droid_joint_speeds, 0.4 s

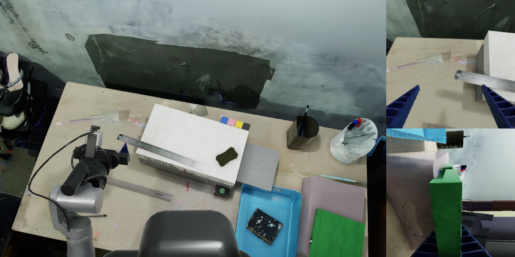R joints 51 -31 18 -72 136 77 3, 38 -477 88, 94 -34 -7, 6 -3 100, 19. L joints -7 9 8 -137 16 84 93, 432 229 186, 78 -11 -61, -14 -99 0, 103. Camera 76 -23 1221, 36 -2 -93, -2 -100 2

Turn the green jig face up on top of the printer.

[0.28, -0.11, -0.06, -0.42, -0.05, -0.10, -0.08, 1.00, 0.00, 0.00, 0.00, 0.00, 0.00, 0.00, 0.00, 0.00]
